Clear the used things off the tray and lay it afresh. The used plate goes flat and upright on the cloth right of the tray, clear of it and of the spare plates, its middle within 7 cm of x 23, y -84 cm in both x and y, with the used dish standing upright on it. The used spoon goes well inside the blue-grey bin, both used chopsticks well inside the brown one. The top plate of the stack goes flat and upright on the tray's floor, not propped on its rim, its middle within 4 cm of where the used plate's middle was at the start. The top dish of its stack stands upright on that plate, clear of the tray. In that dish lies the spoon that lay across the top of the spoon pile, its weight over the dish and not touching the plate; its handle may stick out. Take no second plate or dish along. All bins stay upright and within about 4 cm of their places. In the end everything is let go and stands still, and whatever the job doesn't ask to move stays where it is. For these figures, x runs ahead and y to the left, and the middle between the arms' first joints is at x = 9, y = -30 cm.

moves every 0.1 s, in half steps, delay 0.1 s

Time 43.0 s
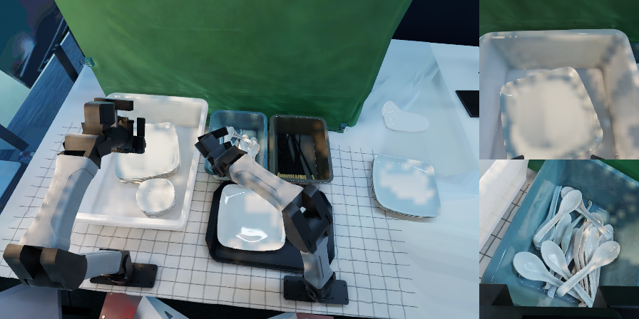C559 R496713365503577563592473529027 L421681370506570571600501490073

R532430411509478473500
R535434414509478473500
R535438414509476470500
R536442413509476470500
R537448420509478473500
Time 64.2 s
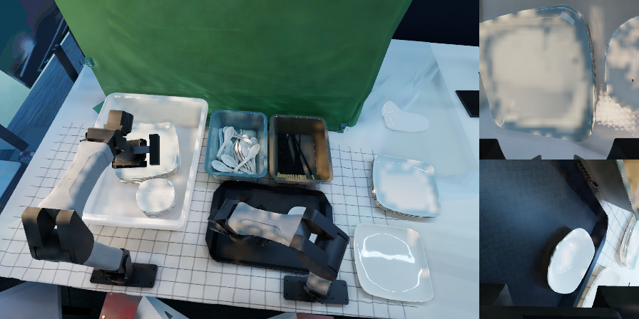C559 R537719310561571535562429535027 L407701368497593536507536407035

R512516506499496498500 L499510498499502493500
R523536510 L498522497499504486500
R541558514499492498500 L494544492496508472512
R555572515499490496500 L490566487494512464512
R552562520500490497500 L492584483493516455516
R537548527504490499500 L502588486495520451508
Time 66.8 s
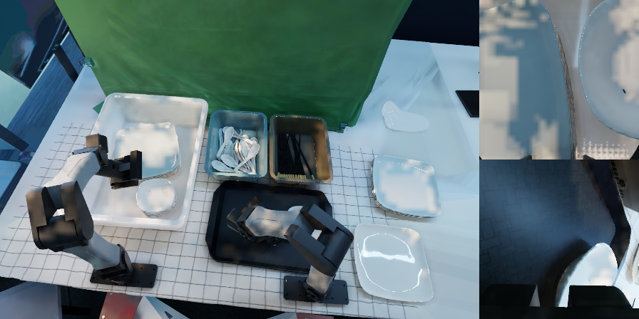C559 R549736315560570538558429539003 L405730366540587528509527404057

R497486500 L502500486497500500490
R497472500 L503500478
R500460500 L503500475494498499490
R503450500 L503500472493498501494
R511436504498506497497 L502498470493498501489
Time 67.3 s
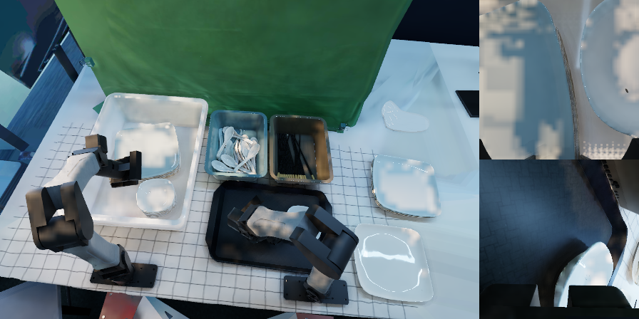C559 R549734316558571539560430538003 L405730366540587530508529405046

R518422506498510494497 L503498472493496501493
R525418509497512492497 L503498472493496501488
R528418506495510491497 L503500472493496501494
R524440501494506489497 L503500472490496500488
R519460498493502488497 L503500472490496500489
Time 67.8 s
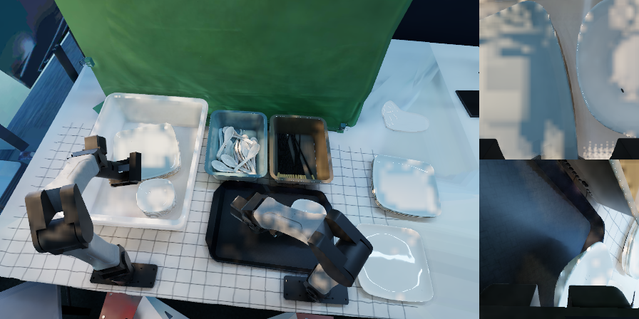C559 R551723318559572536564430532003 L405729366540586531507531405035

R515474496494498489497 L502500470490496500490
R509480498495498491497 L502502470489496499491
R506482501497498492497 L502502470489496499491
R506482501497498492497 L503502472489496499490
R505484503498498494497 L503502472489496499490
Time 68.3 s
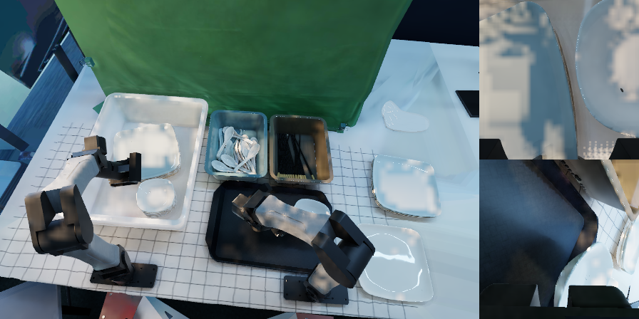C559 R552721317561571534563430533003 L405729366540586531507531405033

R502490503 L501504476489496499490
R502494503 L503506478489496499490
R502498503 L501508479489496499490
L501508479489496499490
L501508482489496499490
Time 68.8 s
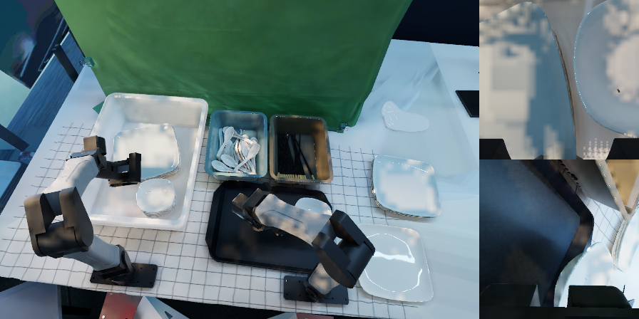C559 R553719317563570534561429535003 L405728365540586532507532405030

L501510482489496499490
L498504481494496499490
L495496481497496500490
L491488479503496500490
L487488480506498501487
L485486484511498501485
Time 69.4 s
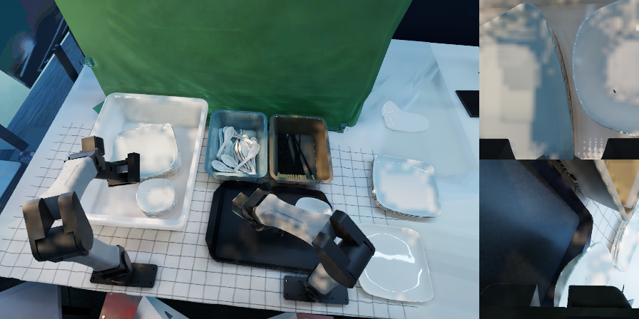C559 R553719317563570534561428534003 L405725363540585534509533406026

L485482494514500502486
L486486495517500502486
L484488500518500504489
L485490504525500506487
L487486513533500507487
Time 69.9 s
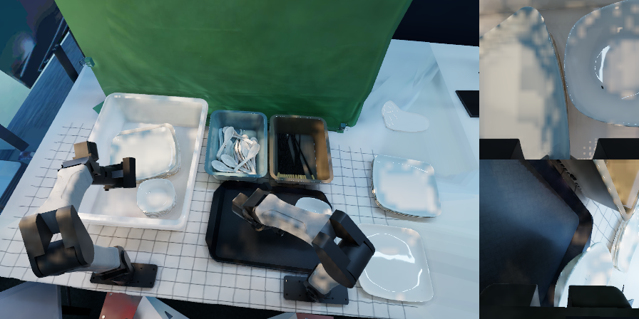C559 R553719317563570534561428535003 L404723359540583539509539408018

L487482523540500509482
L485474532546500510482
L484468541547500509483
L483464544549502510485
L483460546549502510486
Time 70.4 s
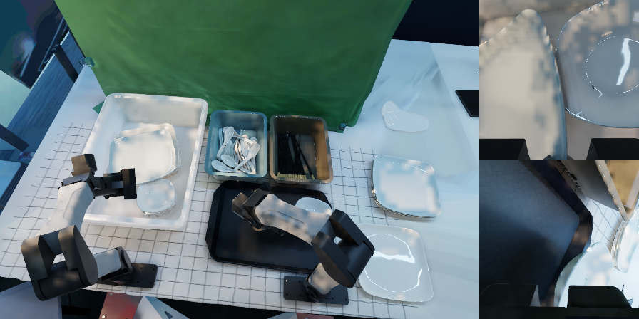C559 R553719317563570534560428535003 L404723357539577551510551415013

L483454549551502510487
L483450549554502511488
L484446551555502512489
L484432551553504519490
L484418551550504525491
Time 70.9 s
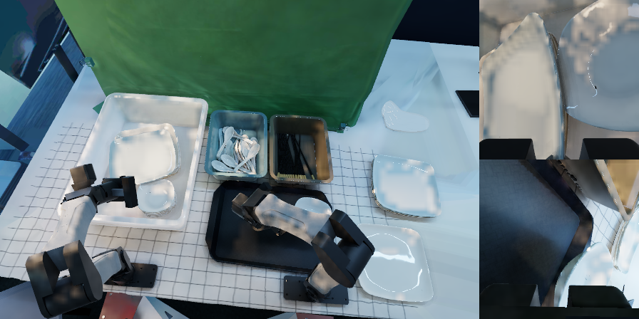C559 R553719317563570534561428534003 L404723356538570561510562422009

L484404551547506531492
L485396550547506537493
L484408548543506535494
L484408548540506535500
L484406548540506535500
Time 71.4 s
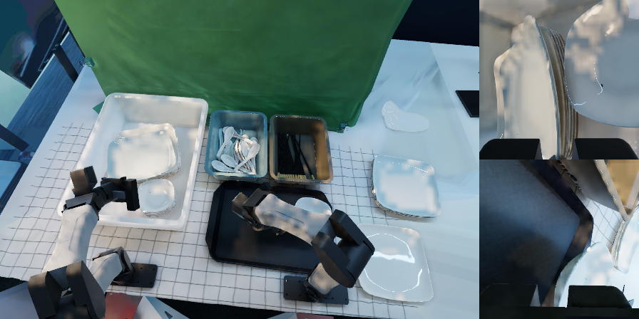C559 R553719317563570535561428534003 L404718356532568566505568427003

L487398551543510535500
L486394554546510533497
L487390558547512531497
L490386561549512533497
L492380565549514533497
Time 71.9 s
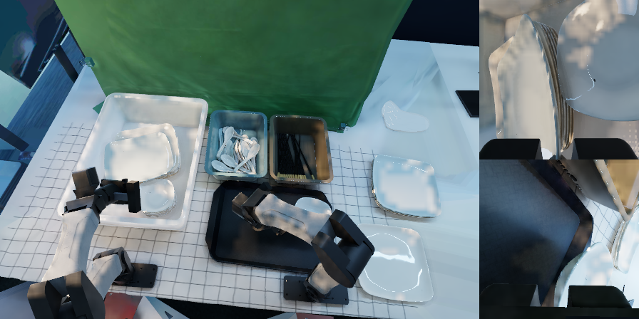C559 R553719317563570535561428534003 L404717354526571565502567426003

L491376566552514533497
L492374567552516530497
L490376569552516530497
L492380570552516528497
L494382571551516526497
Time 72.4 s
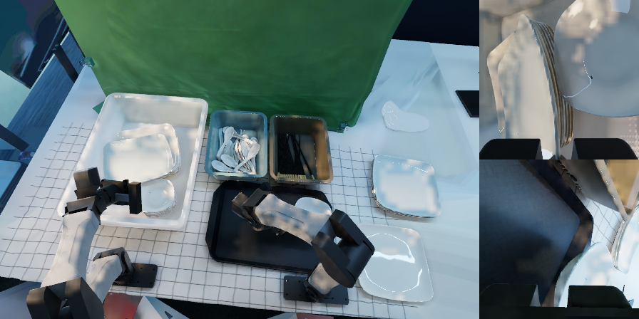C559 R553719317563570535561428534003 L403716353523572565498567426003

L494382571551514523497
L494382571551514523497
L495390568550514522497
L495398565548512519497
L494410561545510515496
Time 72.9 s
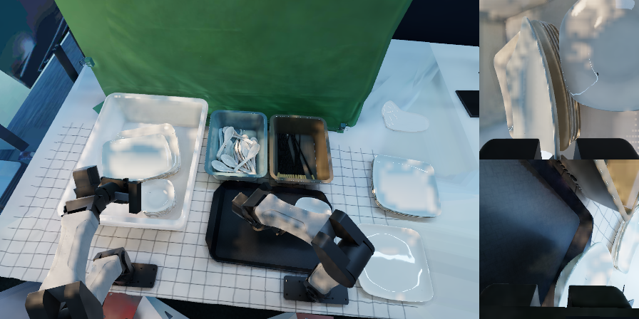C559 R553719317563570535561428534003 L403712354522571567493570429004

L496420556540508512496
L494434551535506508496
L494442548532504505496
L496448544529502505496
L497454538527502502496
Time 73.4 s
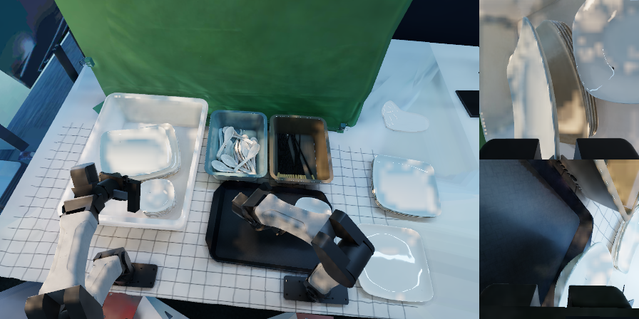C559 R553719317563570535561428534003 L403707357521567571487574434004

L498462532522500503496
L497468525518500501496
L496476521513500500496
L497484512510500500496
L498492507
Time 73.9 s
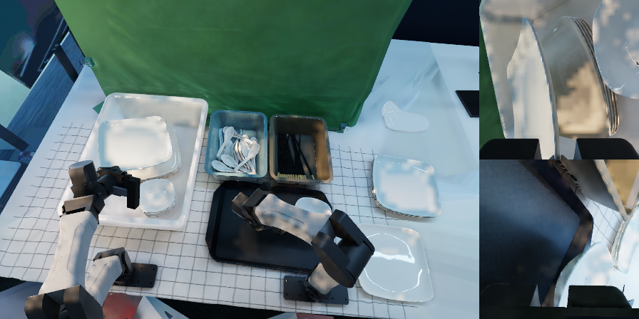C559 R553719317563570535561428534003 L403702361521560577485580442004

L497498502
L497504500
L498508497
L500508497
L500508497
L499508496
L499508496
L500508497
L500508497
L500508497
R523498500500506500497 L518492496501500494496
R546498500500510500497 L533476497504500489496
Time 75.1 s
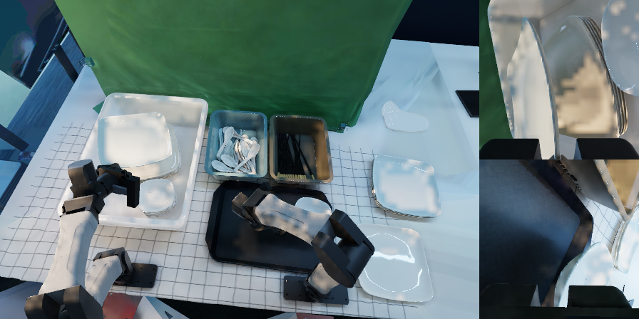C559 R553719317563570534561428534003 L403701362521558579485582444004

R571498500500516500497 L545464495506500485496
R588496495502516499497 L548452496510500484496
R592492497502514499497 L540446496512498486496
R593492498503512498497 L536446497512494486496
R591496500503510498497 L536446497513494487496
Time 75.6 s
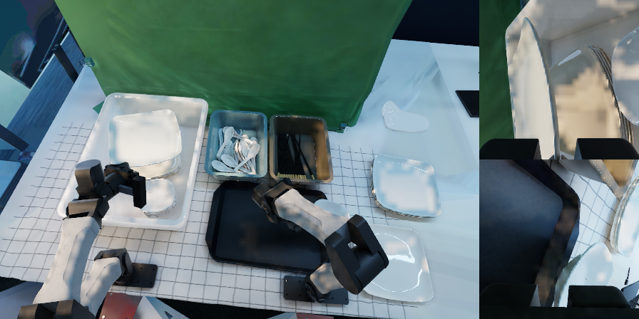C559 R567719317567571523566429525003 L413697361531553579491584447004

R593498498503510498497 L539442498516494488496
R564498501 L521446501514492492496
R563500496503504498497 L527450499513494497496
R568502493502508496497 L536452497513496500496
R583506483503514498497 L551448493514500502496
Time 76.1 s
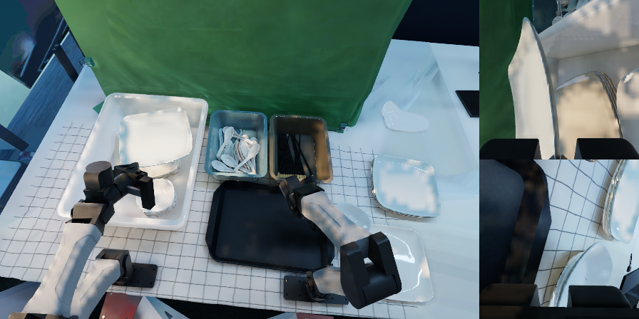C559 R584719315569571514569430517003 L424694359537550578496585448004

R564502485502510496497 L535448496514498502496
R559506482502508496497 L530450497514494502496
R561508477502510496497 L533454494514492502496
R574514465503518498497 L544458491512492503496
R556510471503512498497 L532458495513494500496
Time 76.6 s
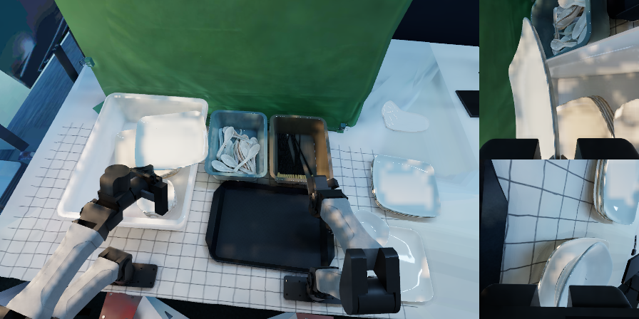C559 R597721310570571504570430508003 L436693356543550575491585449004

R550512473505510496497 L529456498514492499496
R553514471506510498497 L529456498514490499496
R565520459506518498497 L543456494514490499496
R548516470504512499497 L536458500513492497496
R538522483506506501497 L536462497513492497496
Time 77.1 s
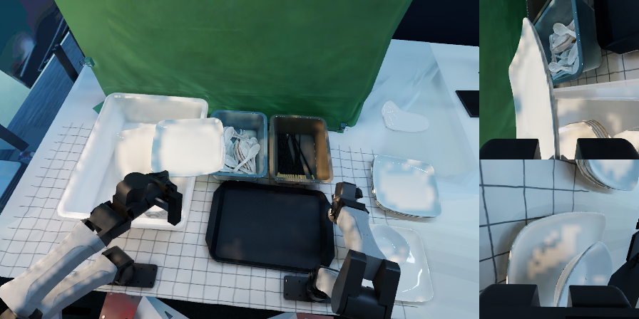C559 R611723299571570489570428495003 L451692350550549571485586451004

R535530490507504502497 L537466492513490497496
R536538484507506505497 L542466485513490500496
R524546489505502506497 L554470475512494499496
R510554503503496508497 L549470475512490496496
R501552512505492506497 L536468482512486496496
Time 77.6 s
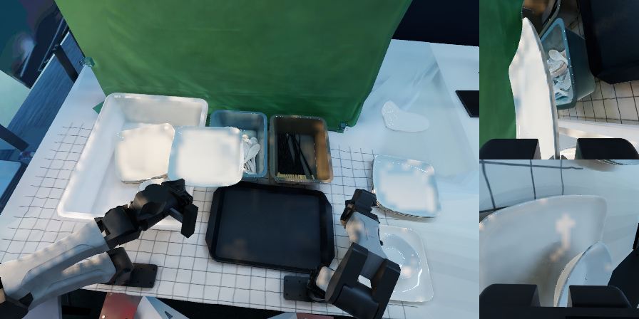C559 R616727295570570486570429491003 L462693343554550568481586452004

R499546511507494505497 L536470477512484496496
R500538510507496502497 L535472473512482496496
R499530508507496502497 L529472475512482496496
R498524507507496502497 L529478469511482494496
R498516504506498501497 L525480467511480494496
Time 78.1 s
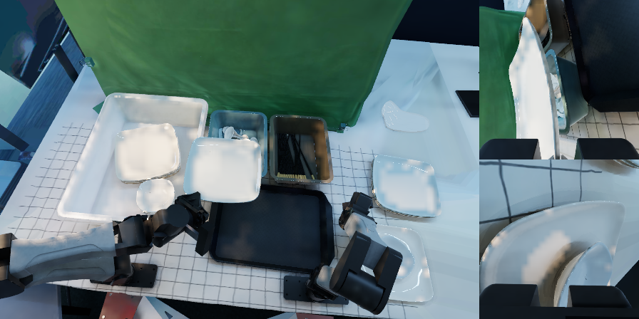C559 R616734296568572488571431492003 L474694333557550565478586454004

R497512502 L519478472512480496496
R498510501504498502517 L524482466512482496496
R499508498502498503517 L524482463512482496496
R499508498502498503516 L519482470512480496496
R497508500 L523484464512482496496
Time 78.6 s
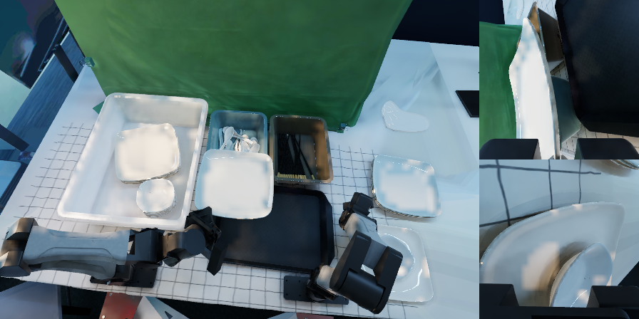C559 R617734296569572488571430491021 L484696320560549563478586454004

R496508501 L523486464512482496496
R495508504 L519486470513482497496
R485498504 L520494464513484500495
R474486503 L520502464513484500496
R471480502 L516502472516484500495
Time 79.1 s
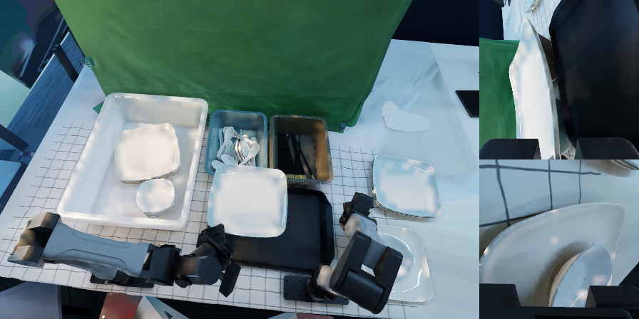C559 R617734297569572489571430491020 L493699308562549561479585453004

R461466502 L510520477516484500496
R458454505 L506532482516482500495
R467456506 L501520494517482499495
R474442513502500509500 L494534502517484499495
R477434516499496518500 L490544510519484498495
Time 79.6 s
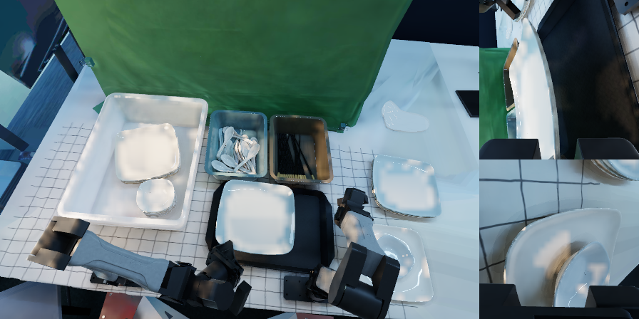C559 R611729299567573492573432492020 L498707300562551560477584451005

R480442513499494518500 L482538516520484500495
R479438524501490524507 L472560519521484507495
R473438524496486531507 L468566520521484507495
R475446520495486529505 L470554523522484506495
R476452519495486527500 L470552526521486507495
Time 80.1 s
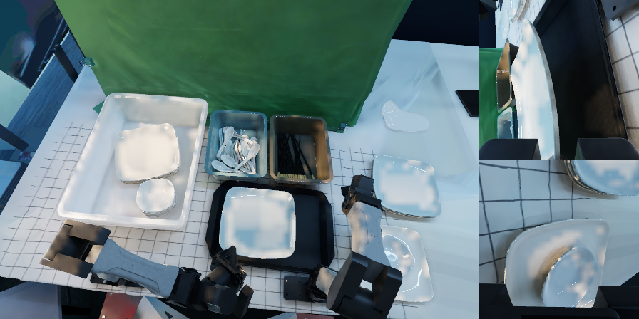C559 R610715307559581499580441492028 L500719299562550561480585451005

R476466509491488527500 L471544531518486504495
R479480499487490523500 L474542538515486503495
R485488497490494516500 L471548543515488506495
R487498490490496510500 L472544545512488509495
R489498489492498509500 L471542543511490511495
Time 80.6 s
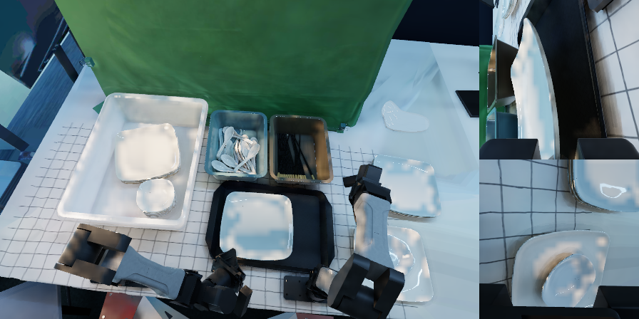C559 R608711309552585501585448497028 L500727300562549561483584449005

R491496492493498508500 L472532535509492511495
R492496493494500505500 L472526529505494513495
R495496497 L470524526504494515495
R499496498 L467526526502492516495
L466528524502492516495
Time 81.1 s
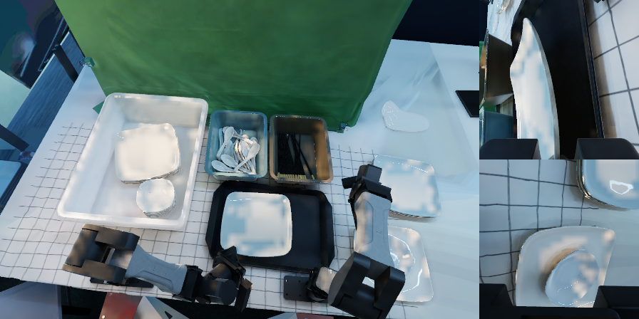C559 R607711308549587498587451500028 L500731303563551559484582445005

L466530524500492516495
L464534523498494517495
L463536521495494517495
L462536520495494517496
L462538520494492518496
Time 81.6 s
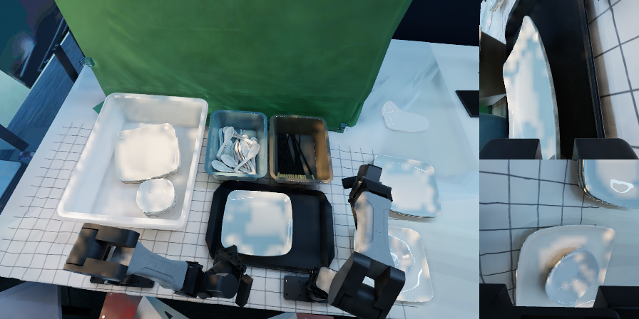C559 R607711308549587498587451500028 L501733304563555556484579441003

L461534518498492517497
L460532516501492517497
L460530514501494517497
L458530515501494517497
L460530514501494517497
L458530515501494517497
